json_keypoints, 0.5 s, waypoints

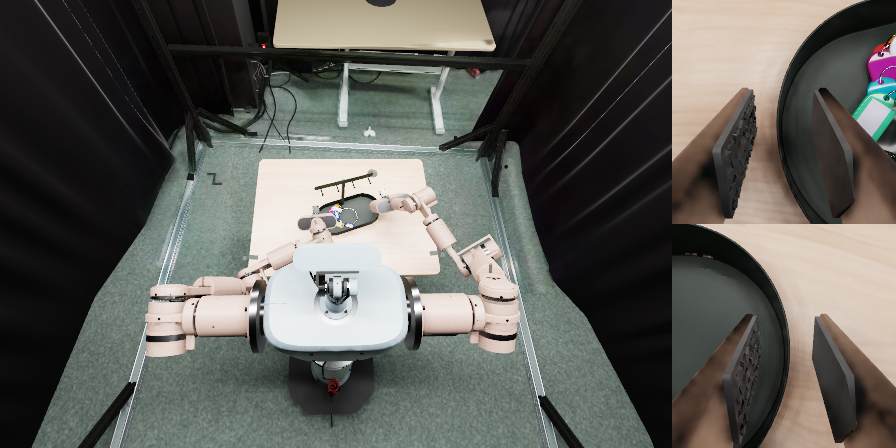R 614 -214 40, 55 19 -82, 34 -94 1, 26. L 534 64 41, 57 4 -82, 9 -100 1, 28. Camera -191 16 1357, 47 -2 -88, -2 -100 2
{"right": {"points": [548.0, -236.4, 138.1, 605.8, -192.0, 40.1, 621.3, -235.4, 40.4]}, "left": {"points": [465.4, 59.0, 138.8, 536.1, 40.5, 40.7, 531.9, 87.9, 40.4]}}

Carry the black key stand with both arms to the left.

{"right": {"points": [548.5, -236.5, 127.8, 606.2, -192.4, 29.6, 621.4, -235.0, 29.9]}, "left": {"points": [466.6, 57.9, 129.2, 537.4, 40.6, 31.1, 533.6, 86.5, 31.1]}}
